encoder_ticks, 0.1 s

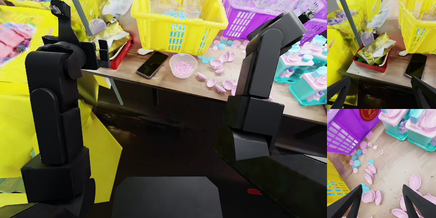R joints -35 -5 -11 -91 13 -45 80, 653 -315 154, 61 -29 -74, -74 -55 -39, 64. L joints 14 -8 2 120 6 -1 -68, 581 239 210, 91 1 -40, -2 -100 -7, 99. Torso joints 100. Base. Camera 216 27 483, 50 -1 -87, 0 -100 1
1653,1993,1925,1008,2199,1537,2953,64,2206,1954,2070,3418,2114,2035,1272,99,100,0,0,2048

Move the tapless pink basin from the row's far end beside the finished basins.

1653,1993,1925,1008,2199,1536,2953,64,2206,1954,2070,3418,2114,2034,1272,99,100,10,3,2051
